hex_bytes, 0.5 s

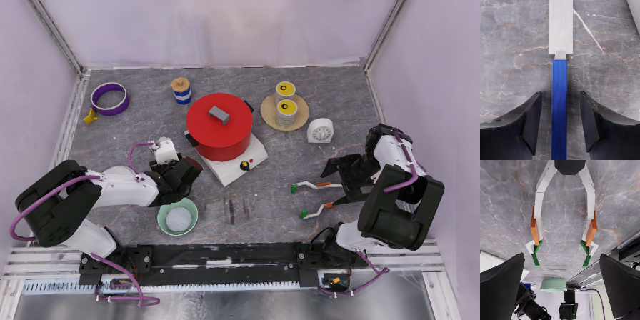R 288 826 342, -20 98 -4, 21 0 -98, 87. L -214 875 415, -29 58 77, 94 1 34, 44. Camera 903, 1 88 47, 100 -1 0

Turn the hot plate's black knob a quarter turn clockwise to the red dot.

76877E7E28FD8EF55B9C89697A66358467EB83D7B0
